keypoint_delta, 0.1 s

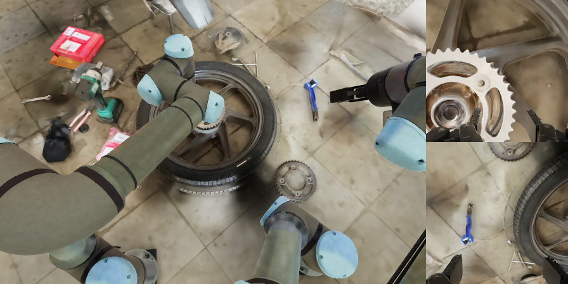R 341 516 349, -6 89 45, -99 0 -12, 87. L -106 776 466, -1 100 -6, -90 -4 -43, 52. Camera 926, -2 92 40, 100 2 0

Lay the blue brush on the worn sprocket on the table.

L500482501497501498505501502
